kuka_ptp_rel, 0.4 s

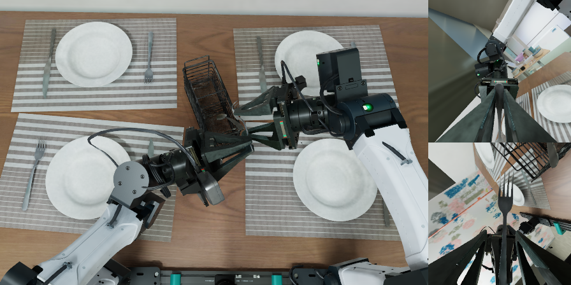R joints 16 86 79 -50 -60 71, 290 -22 289, 4 90 -43, -59 -33 -74, 45. L joints -30 71 27 68 45 32, 228 -14 331, 22 -93 28, -58 -36 -73, 13. Camera 28 50 907, 34 -2 -94, 1 -100 2

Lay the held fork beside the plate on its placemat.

R: PTP_REL {A1 0.19, A2 -0.03, A3 -0.21, A4 0.48, A5 0.01, A6 0.33}
R: GRIP(45.4)
L: GRIP(0.0)
